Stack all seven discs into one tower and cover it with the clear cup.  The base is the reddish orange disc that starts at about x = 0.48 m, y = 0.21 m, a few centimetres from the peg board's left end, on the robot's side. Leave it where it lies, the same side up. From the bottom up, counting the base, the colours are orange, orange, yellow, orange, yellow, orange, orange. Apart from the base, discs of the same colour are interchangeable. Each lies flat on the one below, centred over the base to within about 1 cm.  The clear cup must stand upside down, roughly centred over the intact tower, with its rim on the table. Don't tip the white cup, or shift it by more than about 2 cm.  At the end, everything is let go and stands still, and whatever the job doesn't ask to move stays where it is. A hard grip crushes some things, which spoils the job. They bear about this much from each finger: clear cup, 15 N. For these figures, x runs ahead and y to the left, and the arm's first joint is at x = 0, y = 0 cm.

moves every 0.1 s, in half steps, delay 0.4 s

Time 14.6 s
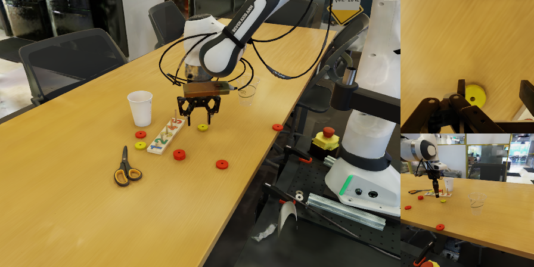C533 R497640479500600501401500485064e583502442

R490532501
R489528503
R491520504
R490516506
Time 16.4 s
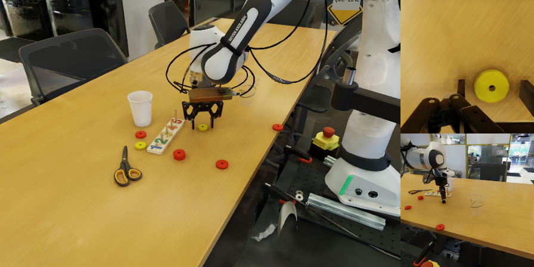C533 R499649486500600500401500485064e578505448

hold
hold
hold
hold
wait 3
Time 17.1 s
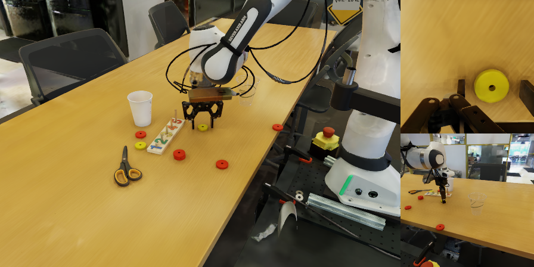C533 R499649486500600500401500485064e578505448

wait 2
R504500497
R504502497
R504502497
R504502497499500497462
R504502497499500497462
R504500497500500500465
R501500498500500500475
R500500500500500500485
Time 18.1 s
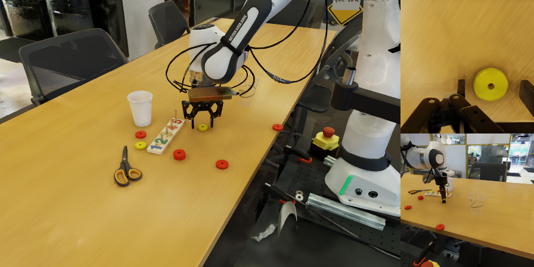C533 R499648487500600500401500485062e579505448

R500500500500500500489
R500500500500500500489
R500500500500500500489
hold
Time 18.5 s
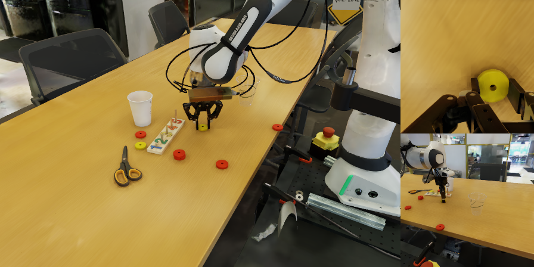C533 R499649486500600500401500485037e579505448

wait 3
R499486497
R497472496
R486456472
R474444447
R461442413
R450446391
R446456377
R447466373
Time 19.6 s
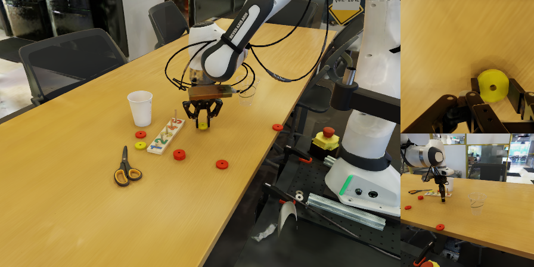C533 R499646485501600501401501485037e580504446

R446482374
R444492378495504502490
R447506393495504502490
R450516409
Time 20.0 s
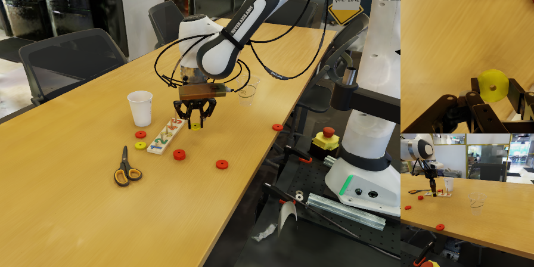C533 R492638470501600502401501484037e582501440

R458528440
R465538465
R470540488
R473538499
